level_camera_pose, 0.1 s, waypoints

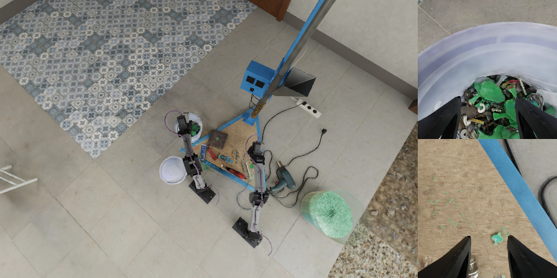R 360 1281 248, 21 89 42, 86 4 -51, 35. L -190 1211 467, -7 77 64, 100 6 4, 52. Camera 1362, 0 97 26, 100 0 0
R590820312521589542586504449035 L452803367493577564600506504052

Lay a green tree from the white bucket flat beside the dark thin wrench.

R591832308520593532586499449035 L452810371493575566600506503054
